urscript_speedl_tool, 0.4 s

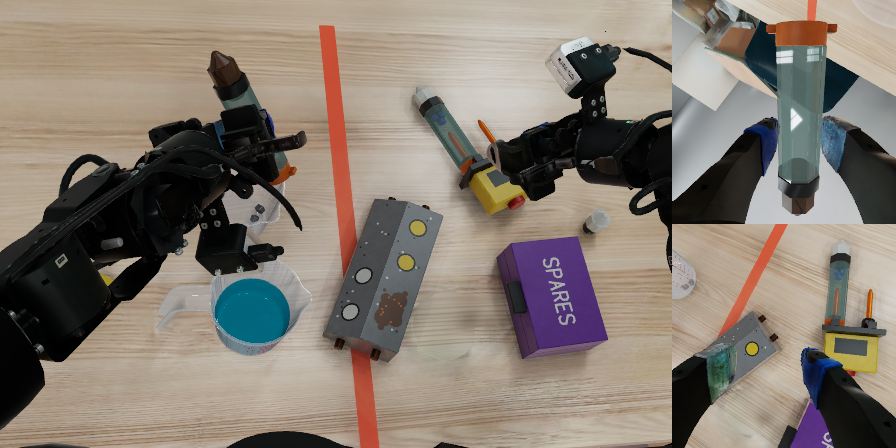R 300 684 390, -45 79 43, 83 20 52, 40. L 42 641 361, 42 57 71, -81 58 2, 27. Camera 865, 17 91 39, 98 -18 0

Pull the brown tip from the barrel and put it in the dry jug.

speedl(in_tool([0.064, -0.100, -0.014, 0.15, -0.13, 0.05]), a=5) # right
rq_move(143) # right
speedl(in_tool([0.039, -0.031, 0.003, 0.21, 0.29, 0.05]), a=5) # left
rq_move(255) # left
